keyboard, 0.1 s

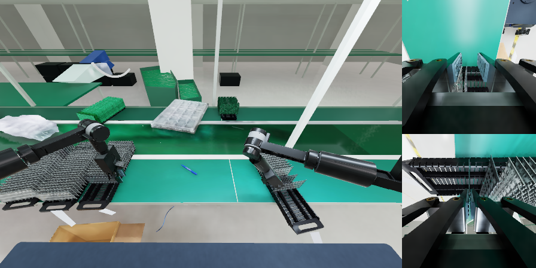R 398 632 372, 63 77 11, -16 0 99, 2. L -436 657 427, 0 100 1, 2 1 -100, 30. Base. Camera 750, 0 63 77, 100 0 0

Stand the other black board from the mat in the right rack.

R> f1 x2 L> z3
